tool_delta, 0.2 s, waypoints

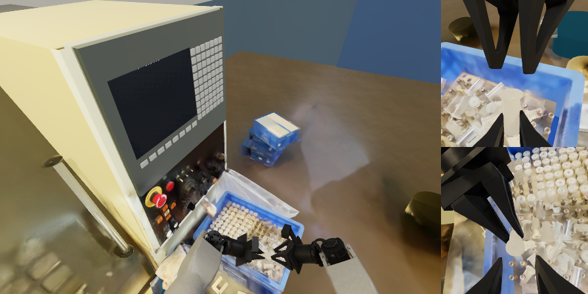R 179 809 346, -72 64 27, 53 26 81, 30. L 132 843 357, 88 48 -4, -12 13 -98, 14. Base. Camera 1049, -2 65 76, 100 3 0

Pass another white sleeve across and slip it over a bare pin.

R499498502500500500501 L500500500500500500494
